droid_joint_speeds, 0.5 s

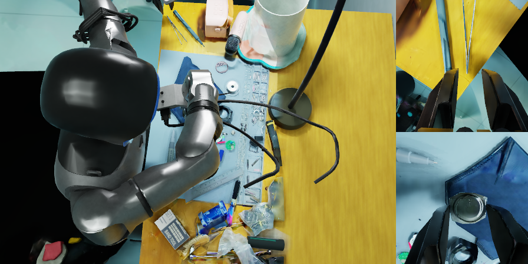R joints -112 17 103 31 21 -11 61, 124 140 41, -16 -3 -99, -17 99 -1, 35. L joints 44 77 24 49 -30 -42 -73, 45 417 50, 20 -29 -94, -82 -57 0, 22. Camera 165 -155 915, -2 27 -96, 100 6 0

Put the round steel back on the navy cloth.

[0.05, 0.03, 0.02, 0.06, -0.03, -0.02, -0.01, 0.74, 0.00, 0.00, 0.00, 0.00, 0.00, 0.00, 0.00, 0.72]
